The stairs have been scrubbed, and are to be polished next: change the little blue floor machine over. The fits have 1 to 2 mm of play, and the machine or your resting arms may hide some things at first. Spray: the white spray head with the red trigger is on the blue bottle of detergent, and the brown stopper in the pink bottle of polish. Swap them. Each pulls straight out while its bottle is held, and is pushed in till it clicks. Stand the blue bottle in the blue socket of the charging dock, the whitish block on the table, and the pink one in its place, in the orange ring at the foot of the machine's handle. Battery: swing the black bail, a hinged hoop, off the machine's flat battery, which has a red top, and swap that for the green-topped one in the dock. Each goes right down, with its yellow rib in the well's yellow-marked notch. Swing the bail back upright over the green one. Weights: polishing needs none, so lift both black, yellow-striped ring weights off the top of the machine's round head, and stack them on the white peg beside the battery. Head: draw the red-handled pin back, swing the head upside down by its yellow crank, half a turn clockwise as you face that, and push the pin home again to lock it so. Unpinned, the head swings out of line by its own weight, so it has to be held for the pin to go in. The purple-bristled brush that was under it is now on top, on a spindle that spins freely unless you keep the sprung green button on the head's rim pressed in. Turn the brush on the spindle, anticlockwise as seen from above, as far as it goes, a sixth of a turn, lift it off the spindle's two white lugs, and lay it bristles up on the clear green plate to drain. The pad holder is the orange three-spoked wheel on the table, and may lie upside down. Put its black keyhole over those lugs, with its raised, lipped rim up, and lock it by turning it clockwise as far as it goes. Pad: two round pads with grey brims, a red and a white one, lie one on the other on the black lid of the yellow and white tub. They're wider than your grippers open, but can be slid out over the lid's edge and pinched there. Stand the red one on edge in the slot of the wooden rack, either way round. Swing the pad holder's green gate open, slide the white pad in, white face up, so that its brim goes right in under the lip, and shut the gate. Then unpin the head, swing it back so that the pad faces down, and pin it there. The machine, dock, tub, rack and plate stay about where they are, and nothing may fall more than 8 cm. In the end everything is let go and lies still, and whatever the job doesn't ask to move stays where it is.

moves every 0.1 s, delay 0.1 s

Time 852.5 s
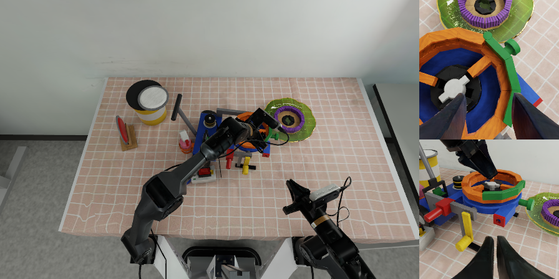C562 R559689307463528588592499539003 L539690351547581535561499421040

L511495494505511494500
L509495494505510494500
L508494495505508494500
L506493497505507495500
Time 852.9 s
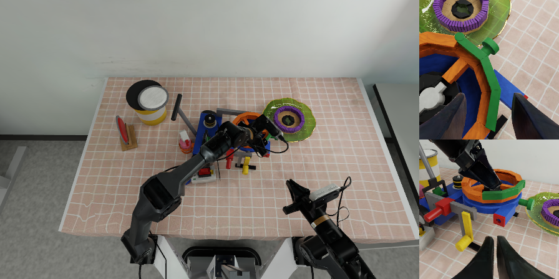C562 R559689307463528588592499539003 L543693347554579530550498414040

L504491500504504495500
L503491500504504495500
L503492500504504495500
L504493499505505495500
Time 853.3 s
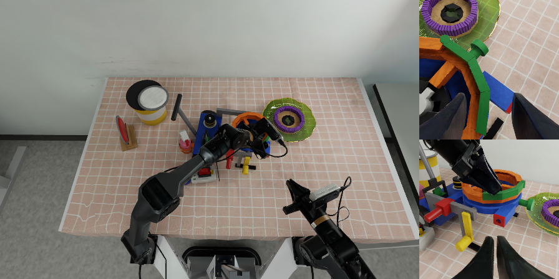C562 R559689307463528588592499539003 L544694345557577527545498411040

L503493500504504496500
L501491501504502496500
L500489503503501497500
L500489504503500497500
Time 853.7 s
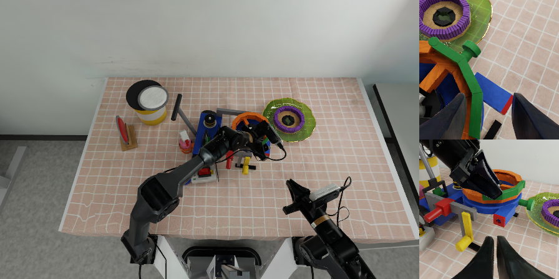C562 R559689307463528588592499539003 L545695344560576526541499409040

L499488504503500497500
L499488504503499497500
L499490503502499497500
L500494502
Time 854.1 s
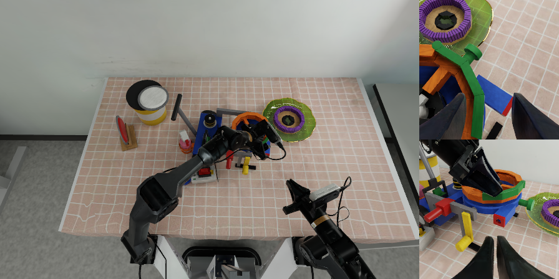C562 R559689307463528588592499539003 L545693345561574527541500409040

L500498501
hold
hold
L499503500500501500500
L499505500500502500500
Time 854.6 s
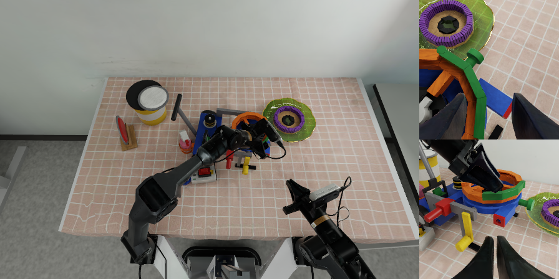C562 R559689307463528588592499539003 L545692345562573528541500409040

L498509500501503501500
L498512499501504501500
L498515499500504500500
L499515500
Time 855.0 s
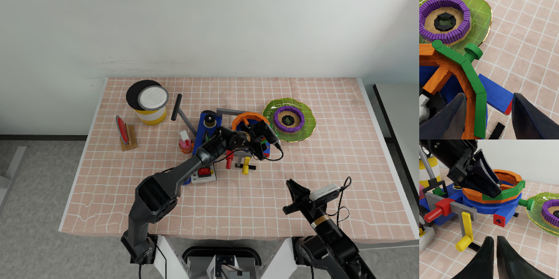C562 R559689307463528588592499539003 L545696345563574526538500407040

L500512500
L501510500
L501506501
L501504500
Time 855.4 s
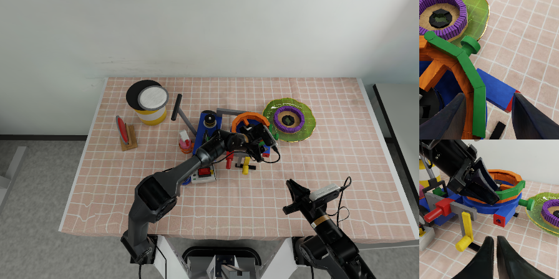C562 R559689307463528588592499539003 L544699345564573525536500407040

L501503500
L500503500
L500503500
L500503500
L501502498
L503502495
L508502492500498500500
L513501489501496499500
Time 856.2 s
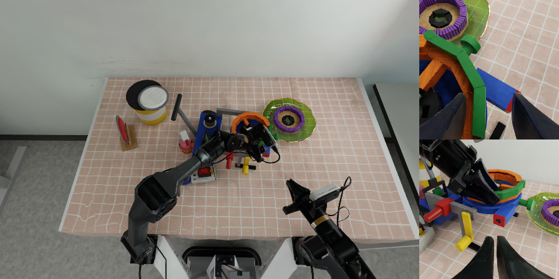C562 R559689307463528588592499539003 L544700345564573525537500407040

L519499487501494499500
L522499487501493498500
L524498488501493498500
L527498489501493497500
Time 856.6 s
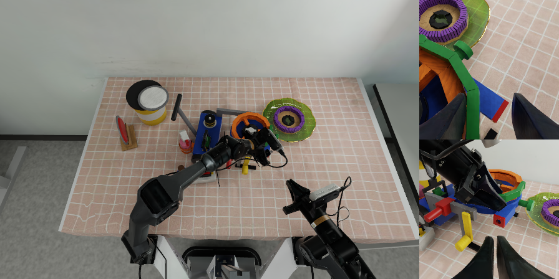C562 R559689307463528588592499539003 L549700342562572530543500410040

L529498491501493497500
L529497493501492497500
L529497495501492497500
L529497496502492497500
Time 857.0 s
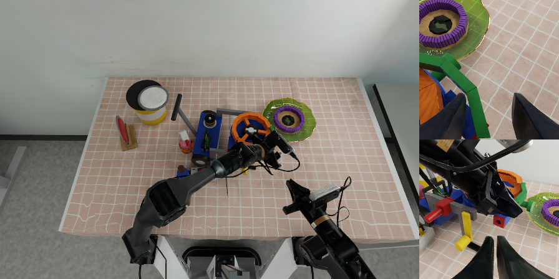C562 R559689307463528588592499539003 L557700340561570537552500414040

L529497498502492497500
L528498499501492498500
L527498501501492498500
L526498502501492498500
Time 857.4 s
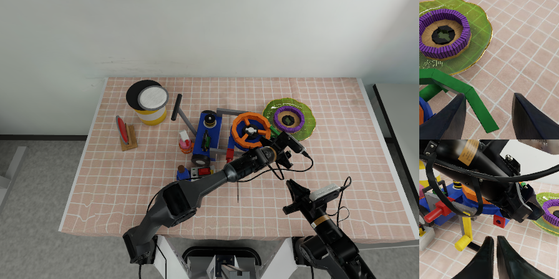C562 R559689307463528588592499539003 L565700341559568544560500420040

L522499502501493498500
L518500500501495499500
L512500497501497499500
L509500495
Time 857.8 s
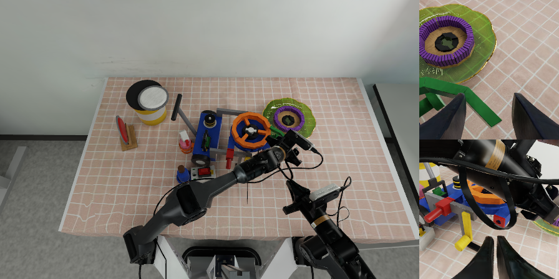C562 R559689307463528588592499539003 L571699344556566550567500425040

L507500493
L507500493
L507500493
L507500493
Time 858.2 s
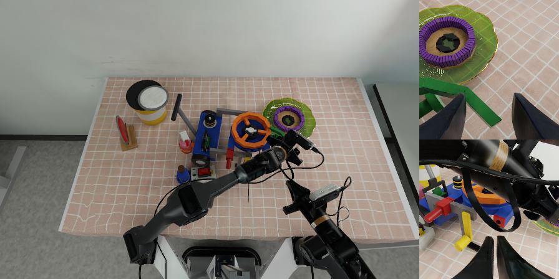C562 R559689307463528588592499539003 L571700344556566551568500426040

L504497493
L501495494500501501500
L497488495500502501500
L493480496500503501500
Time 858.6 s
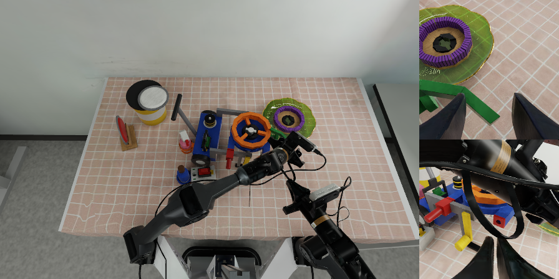C562 R559689307463528588592499539003 L572699342556566550567500426040

L485475501500503501500
L478469505
L467470513
L458477521
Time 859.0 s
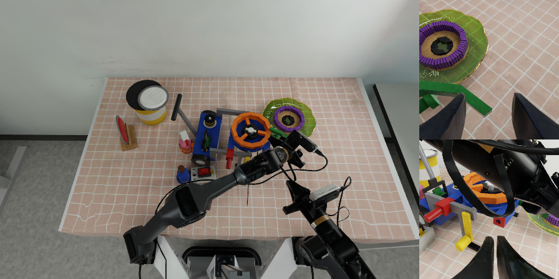C562 R559689307463528588592499539003 L569691340558566548563501422040

L457485523
L457487522501498499500
L456487520501497499500
L455486519502497498500
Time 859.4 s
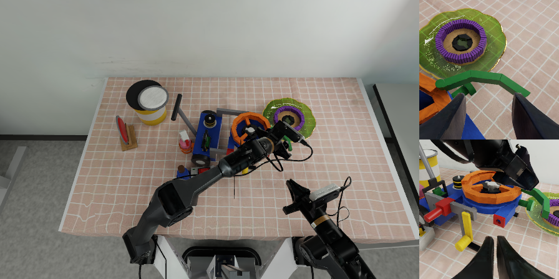C562 R559689307463528588592499539003 L557688345556567548564500423040

L453486517502497498500
L452487516502496498500
L452489515502496498500
L453490512502496498500
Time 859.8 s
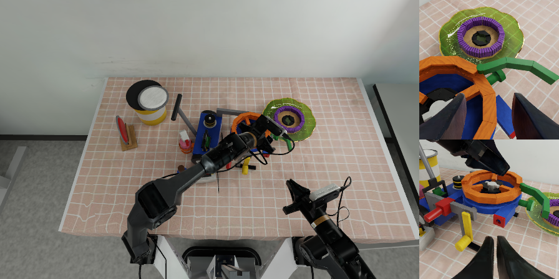C562 R559689307463528588592499539003 L544685349556566550567500425040

L457492509502496498500
L463493507502496498500
L469494507502497499500
L473494506502497499500
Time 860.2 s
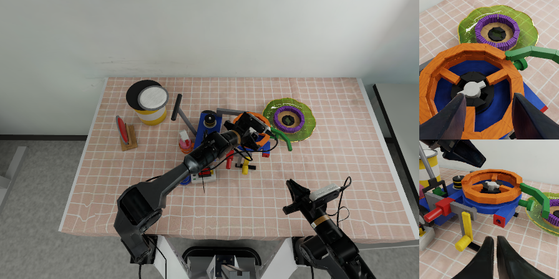C562 R559689307463528588592499539003 L532684351555565552569500428040

L481495506502498499500
L483495505502498499500
L484496504
L483496504
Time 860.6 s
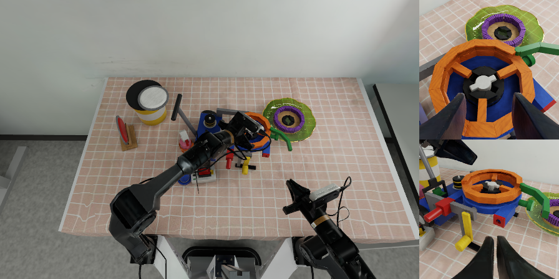C562 R559689307463528588592499539003 L527683352555564554570500429040

L483496505501497499500
L484496505502497499500
L484496504501497499500
L485496504501497499500
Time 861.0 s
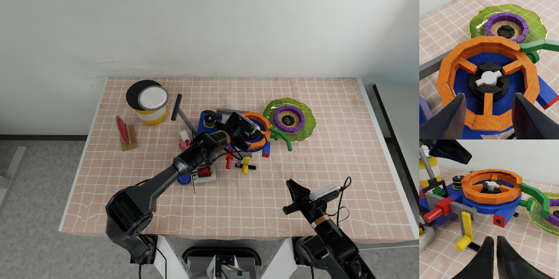C562 R559689307463528588592499539003 L524683352554564554570501429040

L487496505
L490497505
L491497505
L492497504
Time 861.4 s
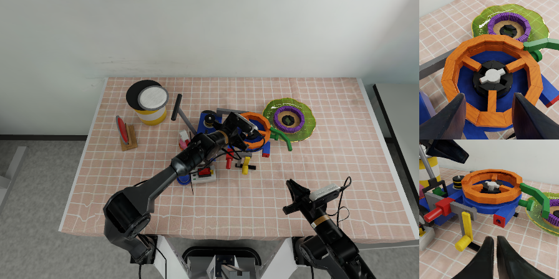C562 R559689307463528588592499539003 L523683352554564555571501430040

L492497504
L492496504
L494497504
L496498502
L498499501
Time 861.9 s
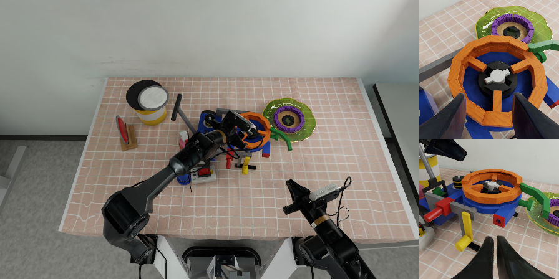C562 R559689307463528588592499539003 L521682353553563556572501431040

hold
hold
hold
L497493500500499498490
L494486500499497497490
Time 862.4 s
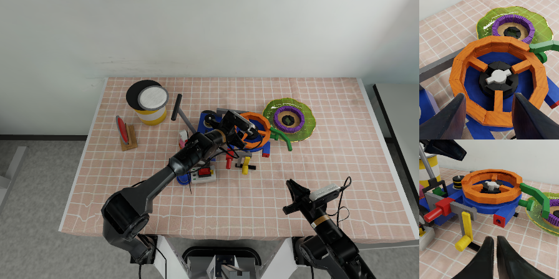C562 R559689307463528588592499539003 L521682353553563556572500431038

L486469498498494494495
L478455496496491491500
L471443493496488488500
L468439491495487486500
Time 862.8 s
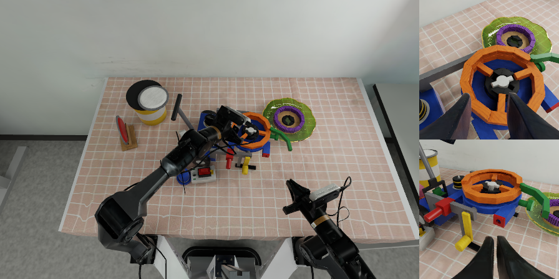C562 R559689307463528588592499539003 L516672352554560559577494436031

L466441487495487486500
L464443484495487486500
L463446481495487486500
L463448479495488486500
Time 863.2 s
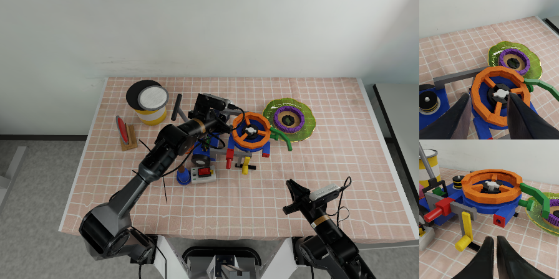C562 R559689307463528588592499539003 L505651349554554565583478448031

L467457479495490485500
L472464480495491485500
L482475484495494482500
L490483488495497480500
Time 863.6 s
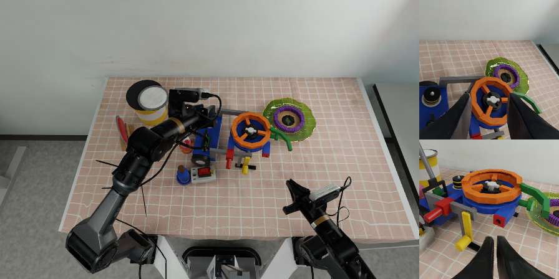C562 R559689307463528588592499539003 L494636342555547569583462459031

L494491495496498478500
L497496501497498477500
L495497506498496476500
L491497508499494477500
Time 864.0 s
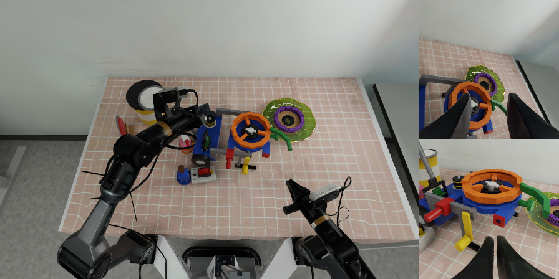C562 R559689307463528588592499539003 L492633340563535569572441465031

L485496510499492478500
L481496511499491478500
L477498512500489479500
L474500512500488480500
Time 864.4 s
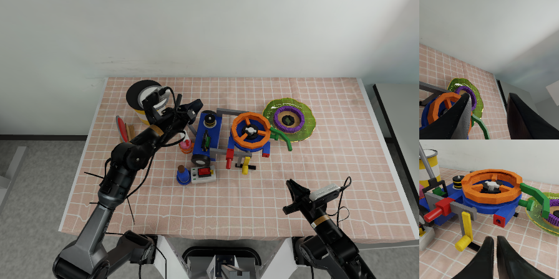C562 R559689307463528588592499539003 L486632344562519576556421474031

L469502512499486481500
L466504512499486482500
L463507511498485482500
L462510511498484483500
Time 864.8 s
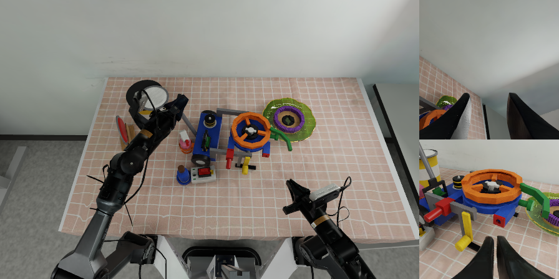C562 R559689307463528588592499539003 L477633347553509584543411482031

L463515514497484485500
L465520516496484488500
L475517513496488492500
L478520516496489494500
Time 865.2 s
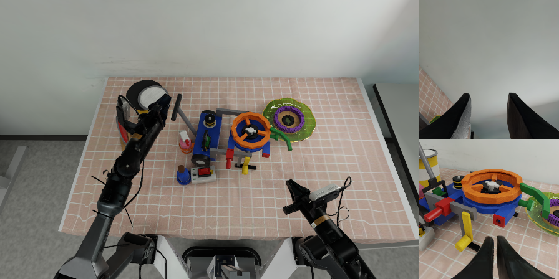C562 R559689307463528588592499539003 L465637352538504593529405492031

L479524520495488494500
L479528522494488495500
L480534525493488495500
L482537526493489495500
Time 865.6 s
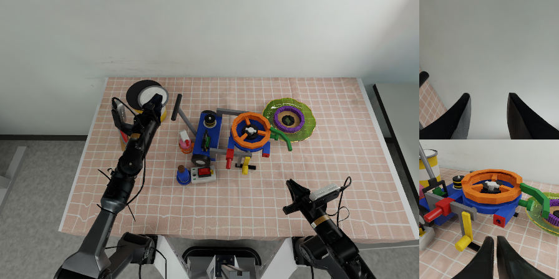C562 R559689307463528588592499539003 L458643357525505597524403499031

L482539527493489496500
L488529521495492498500
L487529519496492499500
L485532520497491499500
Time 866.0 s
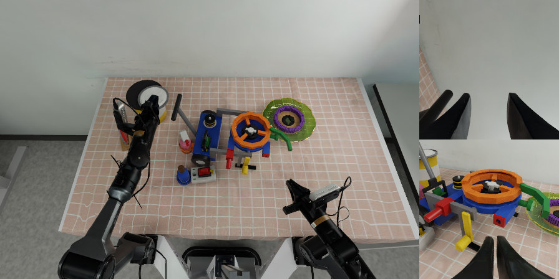C562 R559689307463528588592499539003 L452653364513511599518402508031

L483538523496489497500
L488530518497492498500
L488530517498492499500
L486533517499491499500
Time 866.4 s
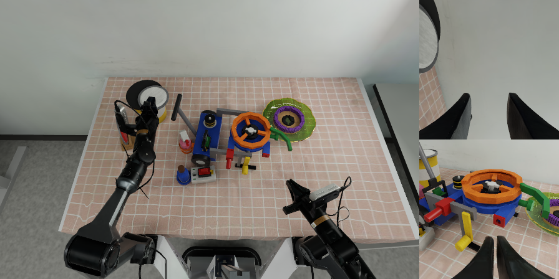C562 R559689307463528588592499539003 L446663371501513599513402513031

L484539519499490499500
L490530515499493500500
L491531514501494499500
L491534514503494499500
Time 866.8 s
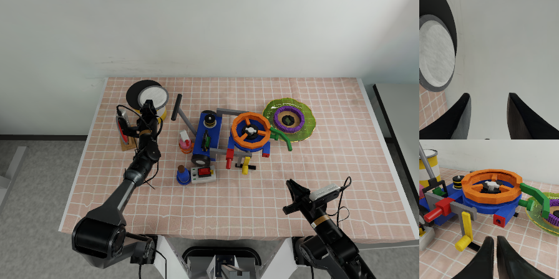C562 R559689307463528588592499539003 L442672375491514599510402515031

L489541515503493498500
L493532512502496499500
L497530510503498499500
L500529508505499498500
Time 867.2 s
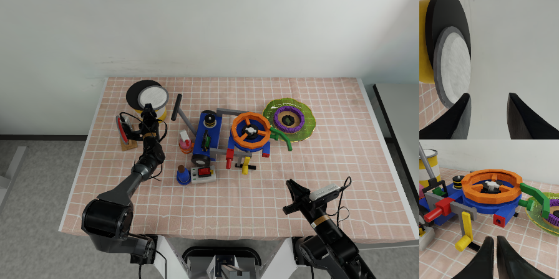C562 R559689307463528588592499539003 L438683379484511598506401512031

L501530508505500498500
L502528507504500498500
L503522506503501499500
L503515504
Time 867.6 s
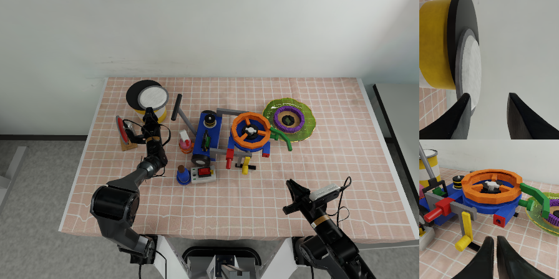C562 R559689307463528588592499539003 L437691381481506598503400507031

L504514503501502499500
L505514502501502499500
L505515502501502499500
L505515502501503499500
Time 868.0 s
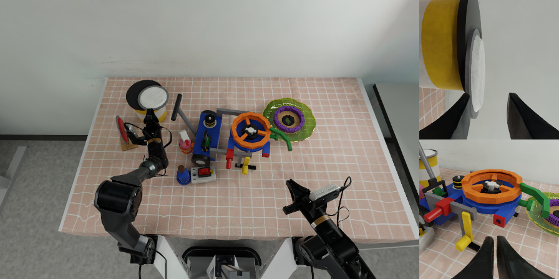C562 R559689307463528588592499539003 L437694381481504598501400504031

L506515502501503499500
L506515502501503499500
L505513502
L504510501
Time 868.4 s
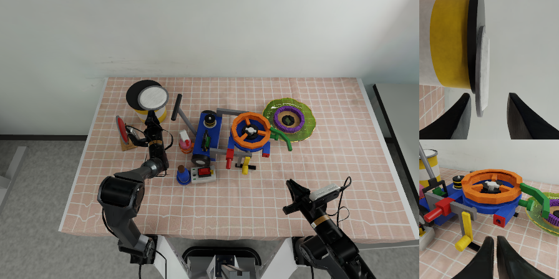C562 R559689307463528588592499539003 L437696381483502598499400502031

L504508501
L504508501
L504508501
L503508501
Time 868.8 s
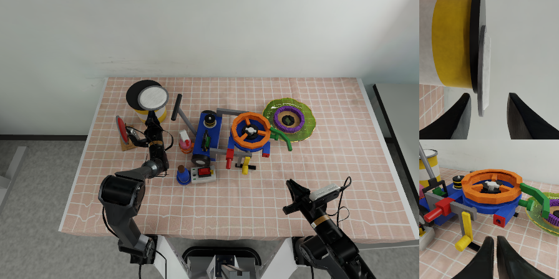C562 R559689307463528588592499539003 L438697382483501599499400501031

L503506501
L502503501
hold
hold
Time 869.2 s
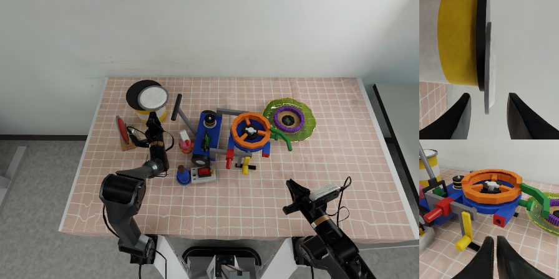C562 R559689307463528588592499539003 L438699382484502599500400502031

hold
L500501502
L500500505
L499499511
L498497517
L497497521501500501500
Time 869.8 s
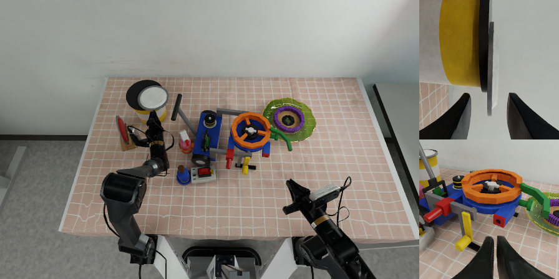C562 R559689307463528588592499539003 L438699383484502599500400502031

L497499522
L498499519
L499499515
L500498510
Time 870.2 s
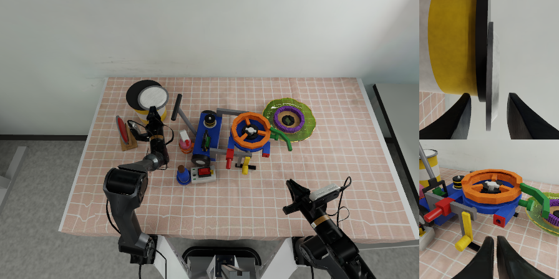C562 R559689307463528588592499539003 L437699389484501599500400501031

L500498506
L500498503
L500498502
L500498502
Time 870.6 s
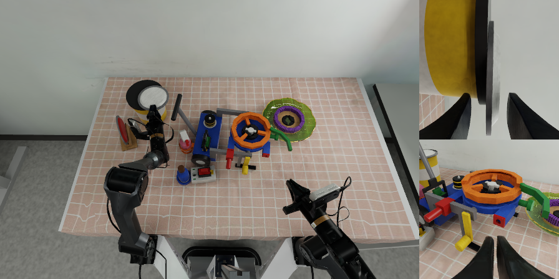C562 R559689307463528588592499539003 L437699391484502599500400502031

L500498502
L500499501500500500470
L500499501500500500470
L500499500500500500485
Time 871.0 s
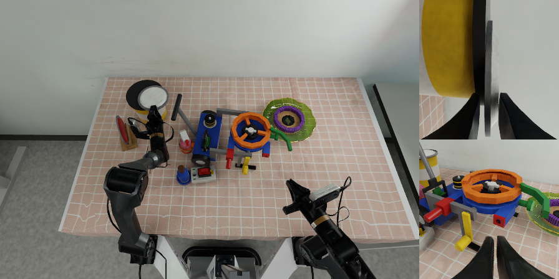C562 R559689307463528588592499539003 L437699391484501599501400501012

L500503499499500500493
L500503499499500500493
L500503499499500500493
L500503499
L500503499
L500501500
L500499500
L500494499
L500489499
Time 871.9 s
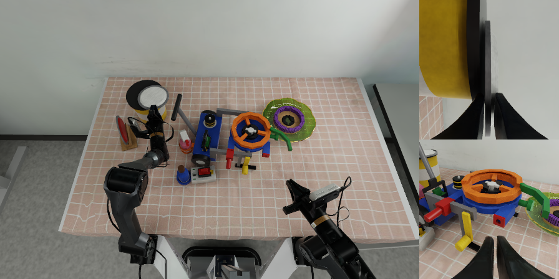C562 R559689307463528588592499539003 L437698392484501599501400501008

L499484499
L499479500
L499479500
L498478500503499499493
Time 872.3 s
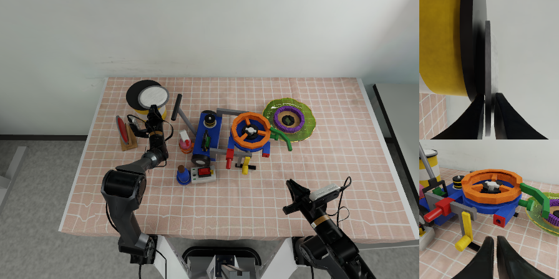C562 R559689307463528588592499539003 L438697391486505599502400505008

L498480500504499499493
L498482501505499499493
L498483501505499499493
L498483501505499499493
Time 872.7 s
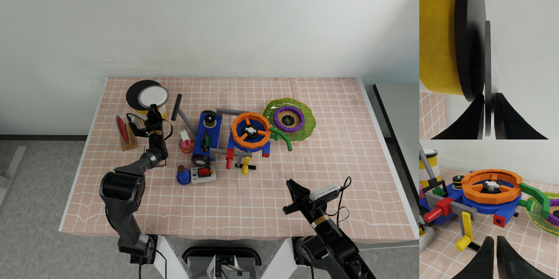C562 R559689307463528588592499539003 L438696391486506599501400506008

L498483501505499499493
L498483501505499499493
L498486501504499499493
L498491500503499499493
L498495500
